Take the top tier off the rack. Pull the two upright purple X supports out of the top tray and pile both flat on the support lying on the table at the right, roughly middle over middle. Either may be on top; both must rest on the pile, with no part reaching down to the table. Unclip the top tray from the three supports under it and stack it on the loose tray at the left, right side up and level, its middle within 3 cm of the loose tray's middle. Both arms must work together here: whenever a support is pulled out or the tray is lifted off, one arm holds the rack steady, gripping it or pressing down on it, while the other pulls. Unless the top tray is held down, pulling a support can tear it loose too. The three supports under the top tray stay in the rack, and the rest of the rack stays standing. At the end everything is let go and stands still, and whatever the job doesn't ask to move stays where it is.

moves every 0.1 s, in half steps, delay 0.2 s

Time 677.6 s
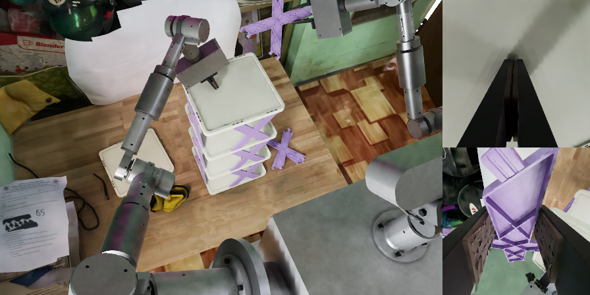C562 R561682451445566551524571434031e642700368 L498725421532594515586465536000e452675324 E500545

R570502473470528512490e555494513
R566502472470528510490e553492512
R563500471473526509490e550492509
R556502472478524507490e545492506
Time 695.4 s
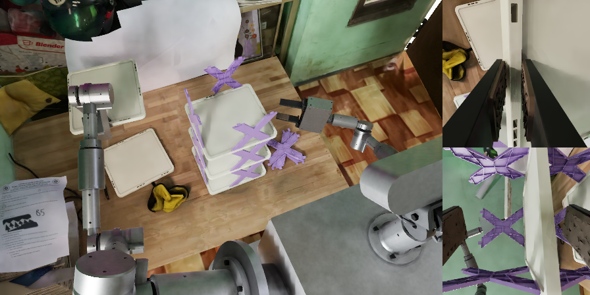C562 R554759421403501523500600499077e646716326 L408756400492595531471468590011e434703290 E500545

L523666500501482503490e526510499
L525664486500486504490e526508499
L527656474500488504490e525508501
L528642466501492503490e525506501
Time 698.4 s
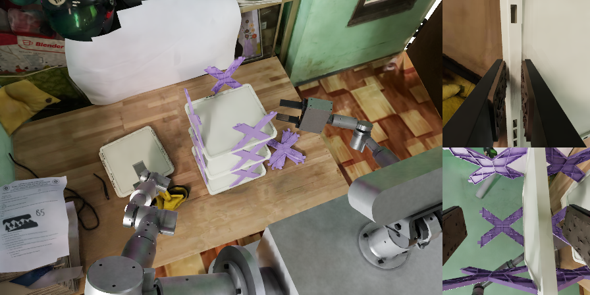C562 R554759421403500523500600499078e647726322 L422848387483594530454465582017e451707307 E500545

R500496500
hold
hold
L501494496
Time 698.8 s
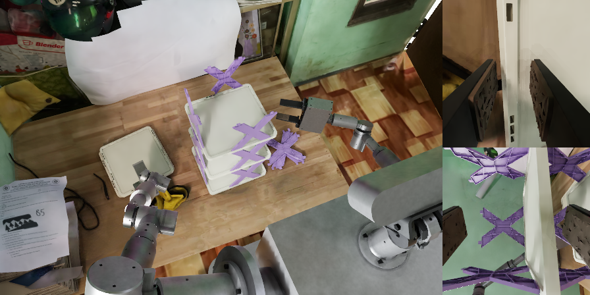C562 R554759421403500523500600499078e647726322 L422848387483594530454465582025e450706307 E500545

L504486495
Re503506499 L508456486500500500516e465584356
R500496500e504514495 L510432480500500500516e456610314
R500508500 L523422451e463588327
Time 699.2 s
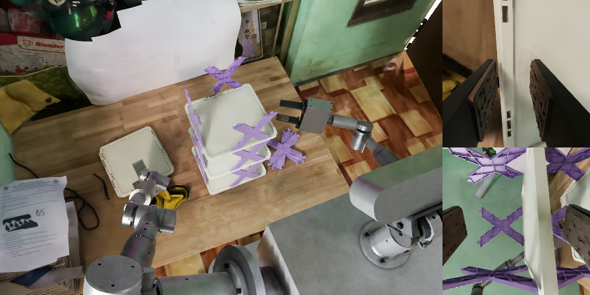C562 R554757421403500523500600499078e647725322 L422844391481593532454463581036e449709300 E500545

R500504500 L518412453e477548376
L502422473
L495426485
L492458493
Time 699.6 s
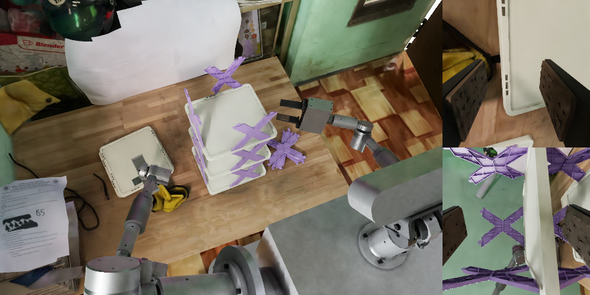C562 R554759421403500523500600499078e647726321 L426827384483594531454465581041e444721278 E500545

L489490496
L492500499
L492500499
L491498501
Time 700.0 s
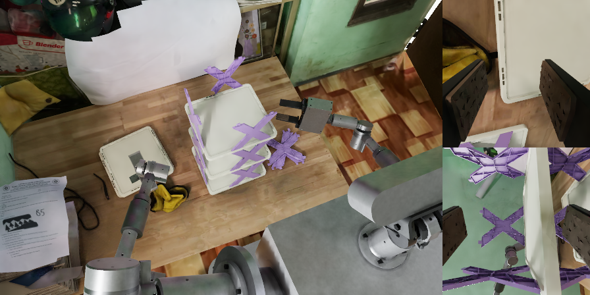C562 R554759421403500522500600499078e647726321 L426821383483594531454465581041e443722273 E500545

L491498501
L494500500
hold
hold
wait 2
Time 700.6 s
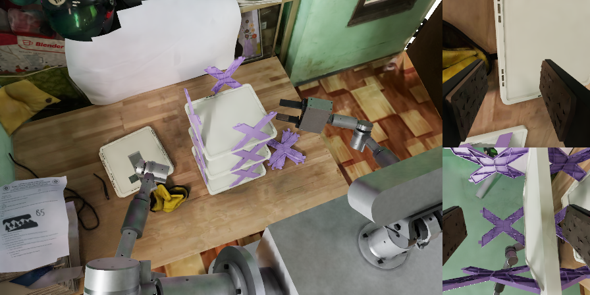C562 R554759421403500522500600499078e647726321 L425821383483594531454465581041e443722273 E500545

hold
hold
hold
hold
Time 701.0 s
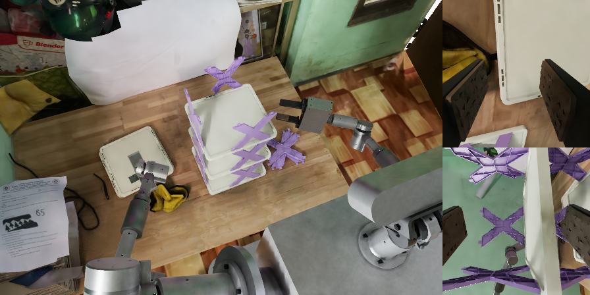C562 R554759421403500522500600499078e647726321 L425821383483594531454465581041e443722273 E500545

hold
hold
hold
hold
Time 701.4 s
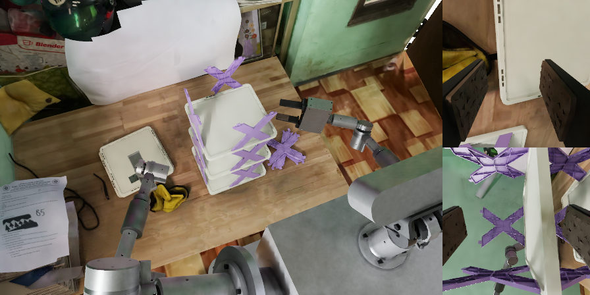C562 R554759421403500522500600499078e647726321 L425821383483594531454465581041e443722273 E500545

hold
hold
hold
hold
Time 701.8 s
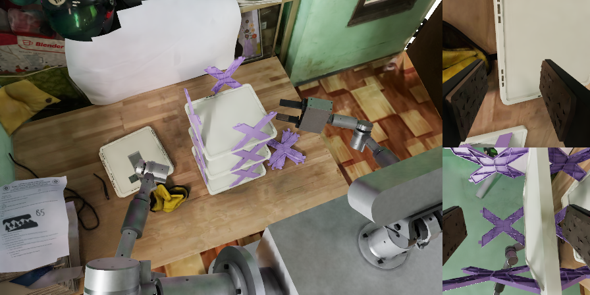C562 R554759421403500522500600499078e647726321 L425821383483594531454465581041e443722273 E500545

done
